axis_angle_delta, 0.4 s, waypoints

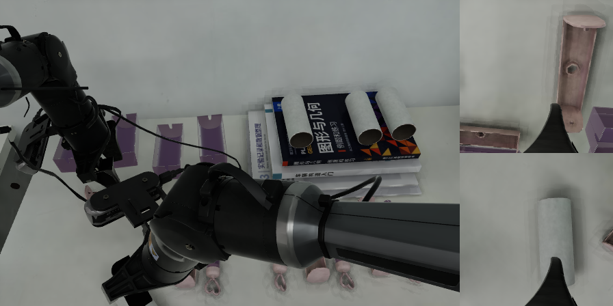R 230 140 107, 19 35 -92, 61 -77 -17, 58. L 420 241 85, 2 -17 -98, 99 12 0, 50. Camera 12 29 565, 67 3 -74, -1 -100 -4

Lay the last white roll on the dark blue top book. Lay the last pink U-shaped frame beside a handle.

right position: -1.9 0.6 -1.2; rotation: -0.42 0.72 0.55 0.8; gripper: 5.9
left position: 0.0 0.0 0.1; rotation: -0.91 0.12 0.39 0.1; gripper: 5.0
